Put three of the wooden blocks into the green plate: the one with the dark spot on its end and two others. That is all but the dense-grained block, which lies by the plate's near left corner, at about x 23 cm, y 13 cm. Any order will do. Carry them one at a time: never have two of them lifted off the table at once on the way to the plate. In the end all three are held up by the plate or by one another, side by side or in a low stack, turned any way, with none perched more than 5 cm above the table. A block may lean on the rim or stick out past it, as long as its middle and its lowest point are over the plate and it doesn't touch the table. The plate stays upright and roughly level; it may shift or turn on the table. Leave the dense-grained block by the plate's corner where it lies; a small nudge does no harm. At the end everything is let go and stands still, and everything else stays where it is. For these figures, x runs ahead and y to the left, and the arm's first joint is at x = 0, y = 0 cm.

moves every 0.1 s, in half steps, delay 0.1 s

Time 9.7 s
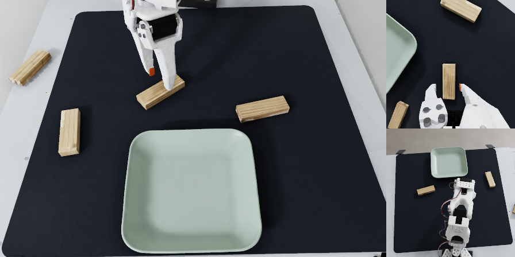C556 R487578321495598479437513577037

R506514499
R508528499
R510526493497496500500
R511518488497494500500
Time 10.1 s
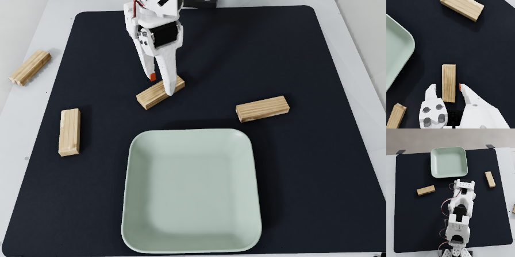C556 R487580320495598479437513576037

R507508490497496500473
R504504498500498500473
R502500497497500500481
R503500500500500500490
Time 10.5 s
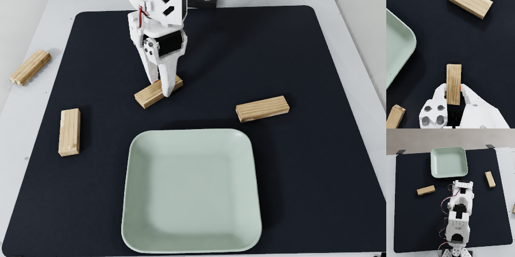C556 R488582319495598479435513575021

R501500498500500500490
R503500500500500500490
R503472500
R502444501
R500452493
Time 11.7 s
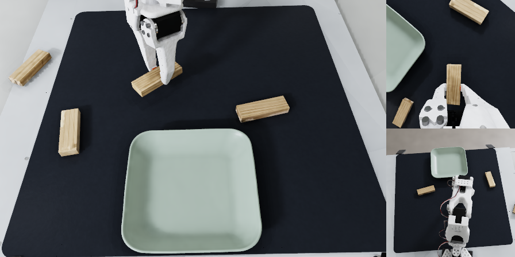C556 R488576319495598479435513575021

hold
hold
R506486482491508499490
R509470463483516496490
R516478447480520493490
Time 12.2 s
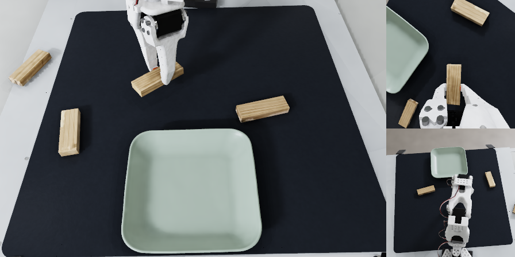C556 R489573316495596474438517577021

R518494444480522490490
R521504443481522489490
R520502441477522488490
R519504440478522487490
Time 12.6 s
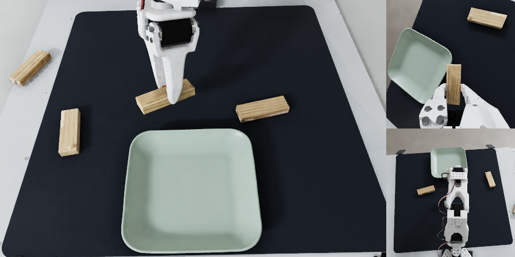C556 R492571305496592461454533582021

R519504442479520485490
R519504442479520485490
R519504442480520483490
R519506442481520482490
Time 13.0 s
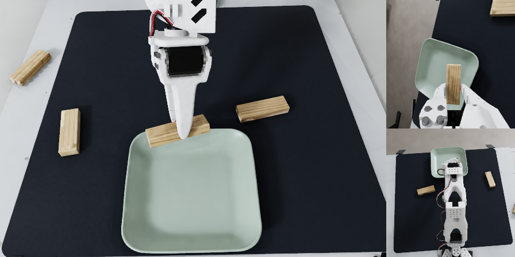C556 R496570293498584446472551581021

R519506442480518480490
R517510448481516482490
R516514457486512485490
R513514465489510487490
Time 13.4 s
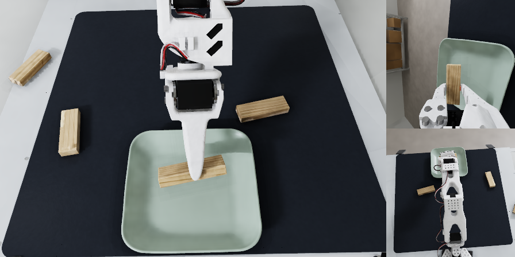C556 R499570282501576435490565575021

R507510480493506493490
R503516490498504496490
R503520490498504496490
R503522490498502496490
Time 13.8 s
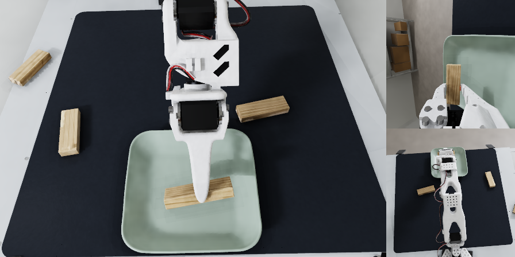C556 R501572277502573431497569573021

R503518492497502498490
R503516492497502498490
R503518492498502496490
R502518494
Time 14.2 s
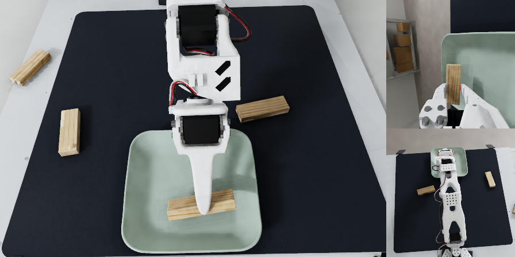C556 R501575275503571429499571571021

R502516497500502497490
R501508498498502499514
R501504498500500500508
R500504500500500500505
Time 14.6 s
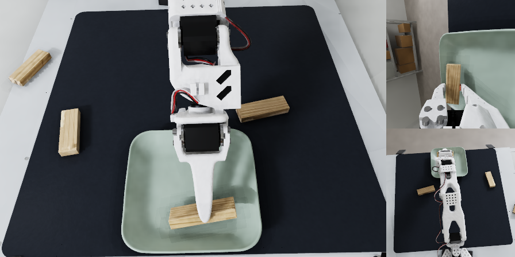C556 R502576275503570428501572570027

R500506500
R499506502
R499504502
hold
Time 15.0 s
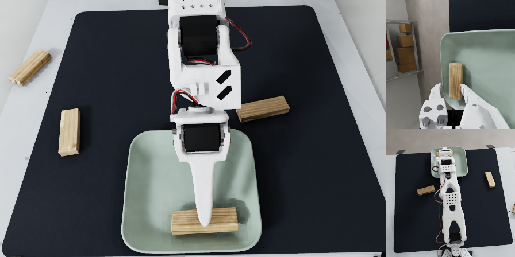C556 R502576274503569428501572569029

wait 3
R500486503
R500468503
R482462514503512492500
R466470527505524486500
R456482535507530483508
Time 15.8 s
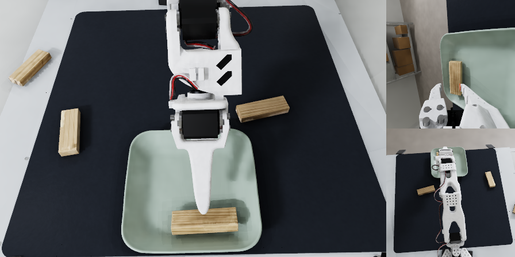C556 R500573278502573432507568573029

R451486534507534483508
R451490534507534483506
R451490534506534485500
R451490534505534486500
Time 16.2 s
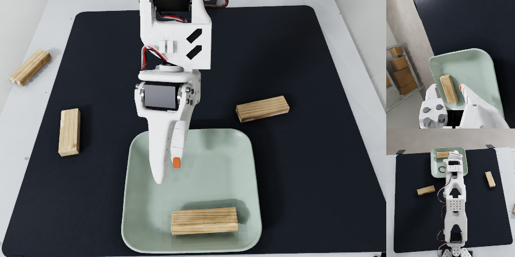C556 R492572285496578438532560573036

R451492534505534486500
R451492534505534486500
R451492534505536486500
R453492535505536486500
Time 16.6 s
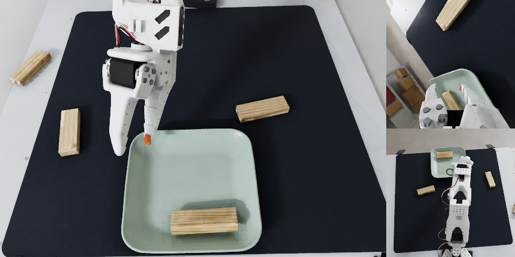C556 R483572292490582443555552566037

R452494537506536487500
R452494537506536487500
R454494536505536489500
R454494536505536489500
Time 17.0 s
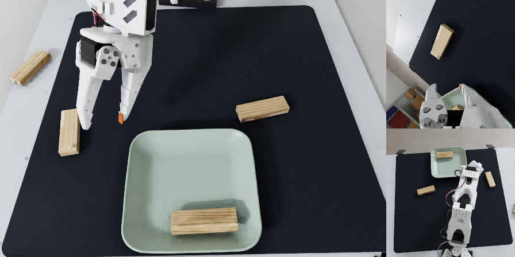C556 R474572300485586451574543552037

R453494538505538489500
R452496537505538489500
R453494535504536491500
R454494536504536491500
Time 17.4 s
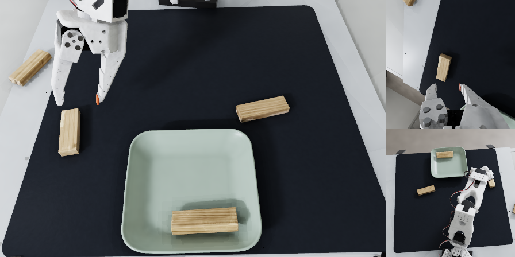C556 R466572308482590460588533534037

R454492536503538490500
R453492535501538491500
R451492534501538491500
R453494535504538491500
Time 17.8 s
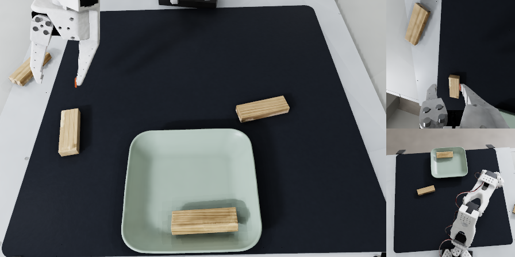C556 R457572315480593469596525511037

R454498536504536491500
R454498536504538491500
R456498537504538491500
R457500536503536492500
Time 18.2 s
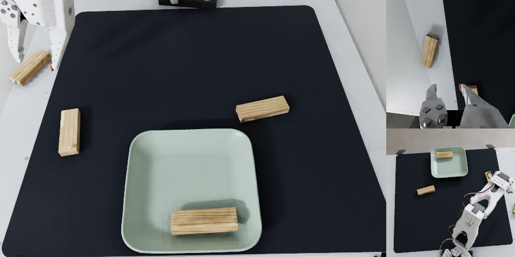C556 R449572323480595477598517486037

R464502531503530492500
R470502525502524494500
R478508517501518496500
R484512513500512497500
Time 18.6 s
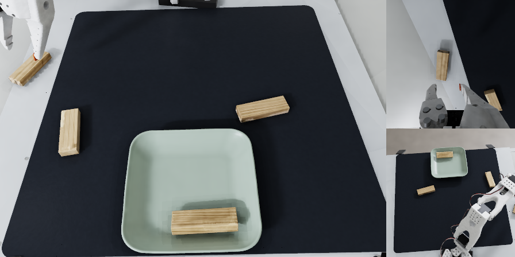C556 R443573328481597483594513469037

R489514509501508498500
R490510507500508500500
R490510507500508500500
R487510508500510500500
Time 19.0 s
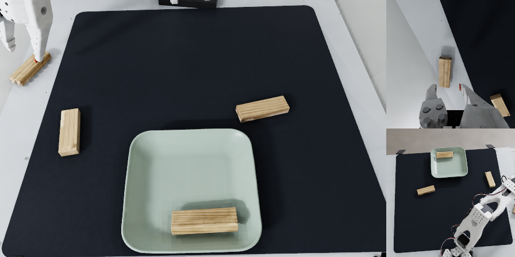C556 R441575330483597486593511464037

R487512508500510500500
R489506505499506502500
R493500503
R494498501
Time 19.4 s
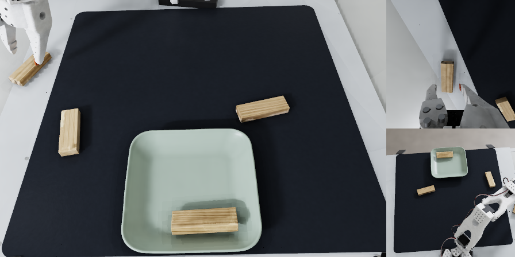C556 R440577331484598487591510461037

R494498501
R494498501
R494498501
R497498500
hold
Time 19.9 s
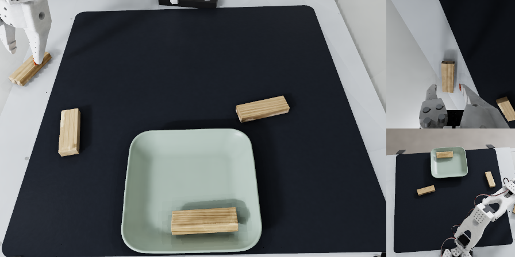C556 R440577331483598486591510460037

hold
R499514502501502498500
R499528504
R495528504
R490520503500504500500
R493510503500502500474
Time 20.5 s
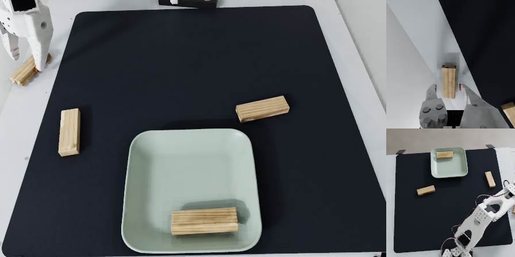C556 R439581332483598487590510459037

R497502500500500500474
R500500500500500500481
R502500501500500500490
R502500501501498498490
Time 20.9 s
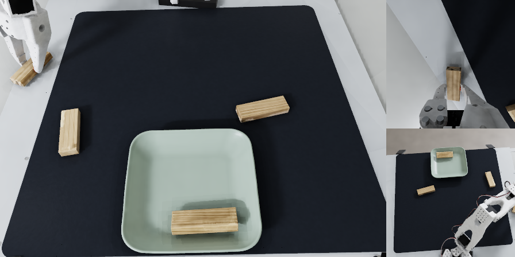C556 R438582332482597486590510457021

R500498500500498500490
R500472500
R502442501
R497452498
R495480497
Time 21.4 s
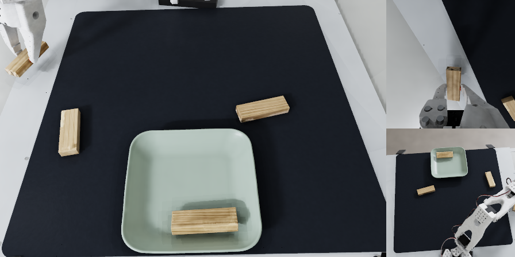C556 R438577332483598487590510458021

hold
hold
hold
hold
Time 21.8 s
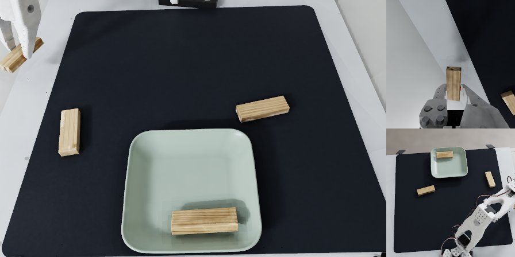C556 R438575331482597486590511457021

R515486489500488503490
R529474476499476504490
R542478466498466506490
R546490464500462507490
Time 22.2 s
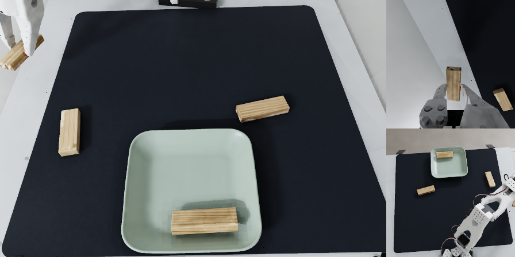C556 R441572329481597484593512466021

R546498464500460507490
R542498461497462508490
R544498463497462508490
R547496462496460509490
